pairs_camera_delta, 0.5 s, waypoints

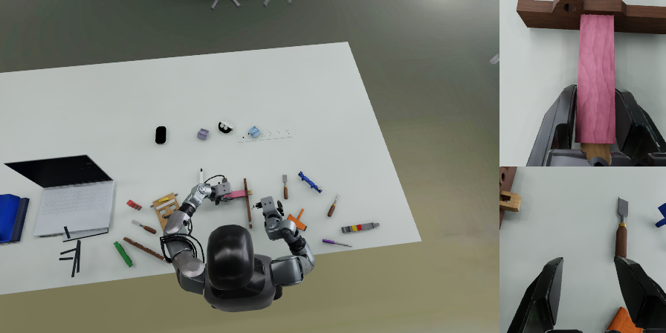R 98 159 1028, 5 -42 90, 94 -28 -19, 45. L -86 132 1104, 69 18 70, 13 92 -38, 28. Camera 1083, 0 -38 -93

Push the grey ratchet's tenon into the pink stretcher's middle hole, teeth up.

R: position x=+70 y=-5 z=-7 rotation rx=+3.1 ry=+6.3 rz=-11.3 grip=+1 | L: position x=+2 y=+7 z=+4 rotation rx=-1.6 ry=+0.0 rz=+0.6 grip=-28
